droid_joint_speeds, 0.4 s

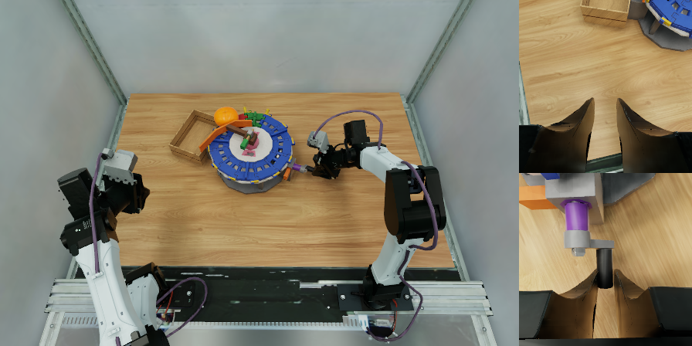R joints 6 105 66 -23 -42 -49, 384 -165 50, 26 70 -67, 92 -38 -4, 17. L joints 27 41 50 -48 33 25, 223 328 218, 82 -19 -54, -23 -97 -1, 27. Camera -142 -3 941, 50 2 -86, 2 -100 -2

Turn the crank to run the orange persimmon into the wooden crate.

[0.03, -0.03, -0.13, 0.08, -0.08, 0.05, 1.00, 0.00, 0.00, 0.00, 0.00, 0.00, 0.00, 0.69]
